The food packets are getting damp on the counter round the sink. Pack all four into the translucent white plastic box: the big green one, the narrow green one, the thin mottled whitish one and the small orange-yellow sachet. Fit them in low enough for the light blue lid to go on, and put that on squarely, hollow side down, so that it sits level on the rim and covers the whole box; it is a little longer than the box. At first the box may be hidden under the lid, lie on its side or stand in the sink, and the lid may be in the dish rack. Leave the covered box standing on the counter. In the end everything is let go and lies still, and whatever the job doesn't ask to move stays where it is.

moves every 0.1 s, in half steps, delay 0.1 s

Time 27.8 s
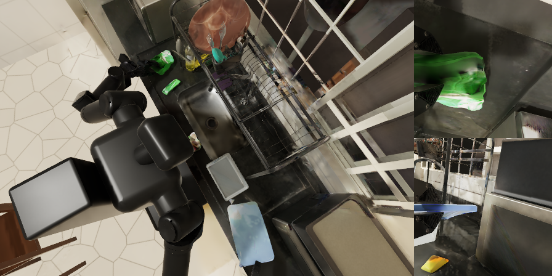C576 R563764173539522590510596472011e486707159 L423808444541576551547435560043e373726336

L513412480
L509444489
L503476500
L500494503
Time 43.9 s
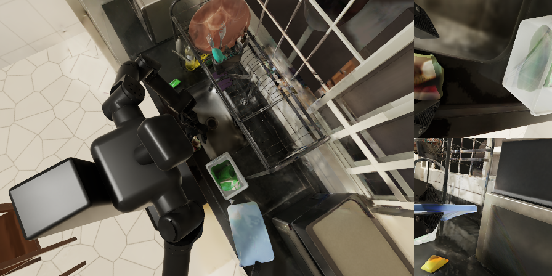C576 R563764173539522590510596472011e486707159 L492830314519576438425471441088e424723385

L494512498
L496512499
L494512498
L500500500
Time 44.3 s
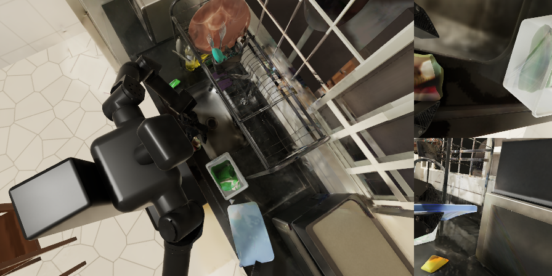C576 R563764173539522590510596472011e486707159 L493831313520576437425471441090e425723385

L500500500500500500500
hold
hold
L496494505509498489486
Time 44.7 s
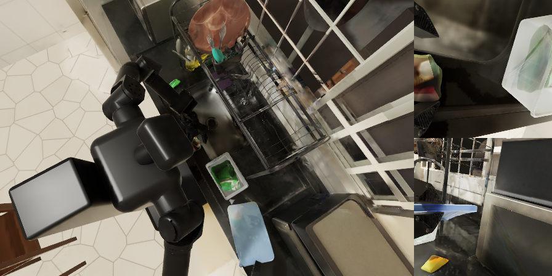C576 R563764173539522590510596472011e486707159 L493830313520575437425471441090e424723385

L495484509519496477486
L490482510523496475477
L488486511522496476483
L491492511513496487481
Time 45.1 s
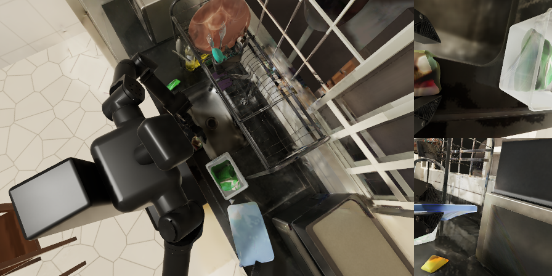C576 R563764173539522590510596472011e486707159 L495826315536578449423494436070e419720387

L490498513505494497487
L494502511503496500460
L494504508502498501460
L497490507503500502460
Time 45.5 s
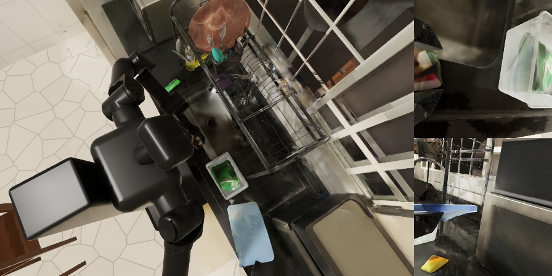C576 R563764173539522590510596472011e486707159 L494825316539578451425496434057e417718388

L495478509503500502460
L505442507501500498460
L511416506500500497460
L514402508
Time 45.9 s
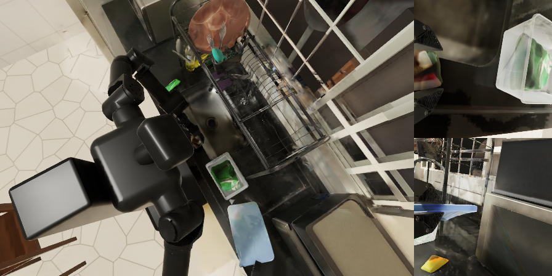C576 R563764173539522590510596472011e486707159 L493816316537579452425496434057e415714390

L514402511
L512438507
L509476505
hold
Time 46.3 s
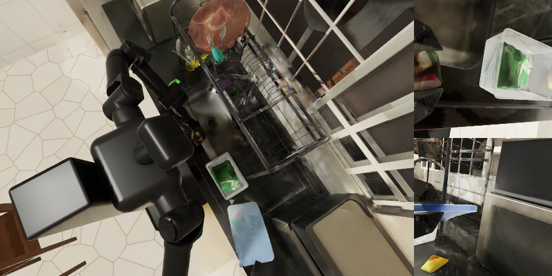C576 R563764173539522590510596472011e486707159 L495804317538579452425496434057e413708393

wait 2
L507494491
L517490482
L533480462
L542474451
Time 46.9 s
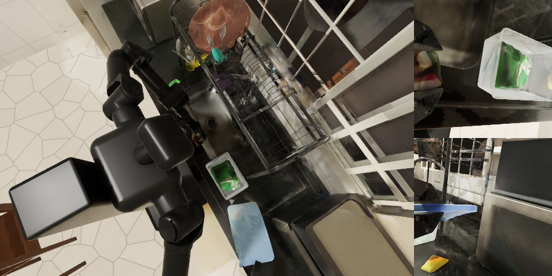C576 R563764173539522590510596472011e486707159 L497803315538580453425496434057e416710392

L548468443
L549468445
L549470445501502496490
L548472443
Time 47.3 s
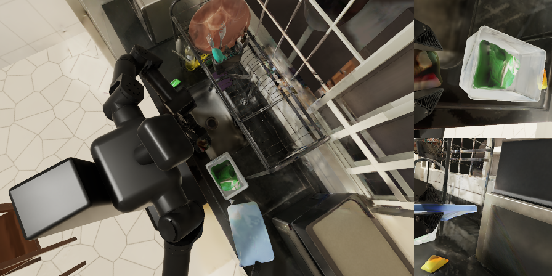C576 R563764173539522590510596472011e486707159 L505798305538580453425497434057e426716390

L546474442
L548476443498502496490
L548480446
L548484446
